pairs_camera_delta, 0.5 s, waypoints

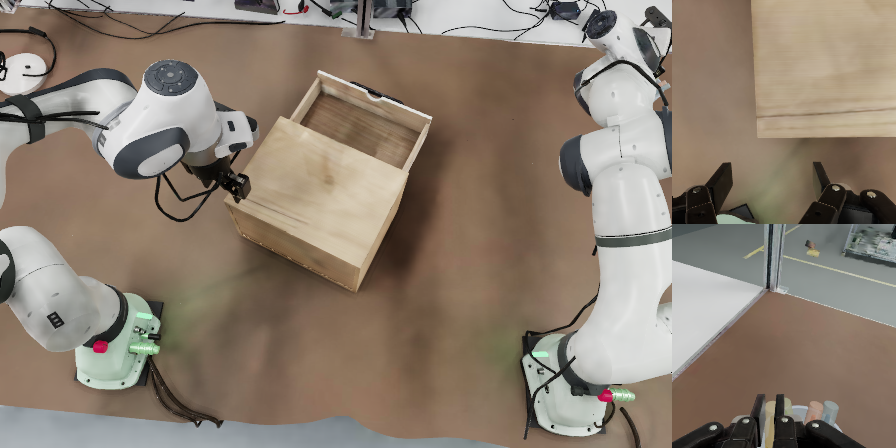R 884 -435 1308, 79 7 61, 30 82 -48, 13. L -231 -68 971, -1 38 92, 89 42 -16, 70. Camera 1164, 1 -39 -92

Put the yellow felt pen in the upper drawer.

R: position x=+15 y=-66 z=-116 rotation rx=+0.2 ry=-0.6 rz=+0.2 grip=-13 | L: position x=+0 y=+0 z=+0 grip=+1
